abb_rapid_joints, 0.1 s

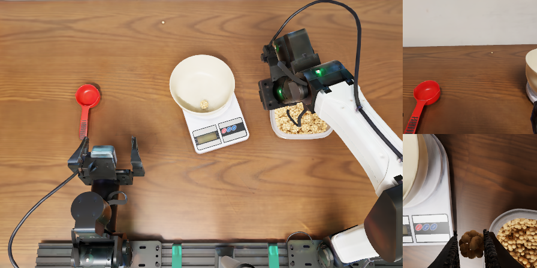R joints 19 96 77 -48 -4 6, 368 -109 149, 33 18 -93, 27 -96 -9, 22. L joints 0 2 1 -7 0 2, 243 255 170, 99 2 -14, 1 -100 -3, 97. Camera 30 51 883, 31 0 -95, -1 -100 -1
T_ROB_R: MoveAbsJ [19.4,96.5,76.8,-48.2,-4.0,5.5], vmax, fine, tool0;
T_ROB_R: g_MoveTo 21.6;
T_ROB_L: MoveAbsJ [0.4,1.5,1.3,-7.5,-0.2,2.1], vmax, fine, tool0;
T_ROB_L: g_MoveTo 97.4;

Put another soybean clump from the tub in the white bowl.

T_ROB_R: MoveAbsJ [23.3,103.1,84.6,-52.4,-2.1,11.2], vmax, fine, tool0;
T_ROB_R: g_MoveTo 19.8;
